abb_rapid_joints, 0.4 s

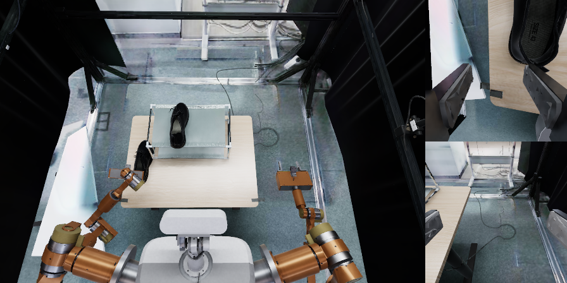R joints 98 -88 -64 -118 23 32 -9, 423 -454 207, 93 0 -37, 1 -100 2, 84. L joints 41 83 -63 -115 3 130 -37, 370 400 171, 19 30 -94, -1 -95 -31, 38. Camera 56 -38 1414, 38 -1 -92, -1 -100 1
T_ROB_R: MoveAbsJ [98.3,-88.2,-64.1,-117.5,23.4,31.8,-9.3], vmax, fine, tool0;
T_ROB_R: g_MoveTo 83.7;
T_ROB_L: MoveAbsJ [41.3,83.3,-63.3,-114.9,2.8,129.7,-37.3], vmax, fine, tool0;
T_ROB_L: g_MoveTo 38.1;

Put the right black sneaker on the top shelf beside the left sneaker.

T_ROB_R: MoveAbsJ [98.6,-88.0,-64.0,-117.5,23.4,32.1,-9.3], vmax, fine, tool0;
T_ROB_L: MoveAbsJ [37.7,84.7,-64.5,-105.5,2.2,123.7,-35.6], vmax, fine, tool0;
T_ROB_L: g_MoveTo 37.6;
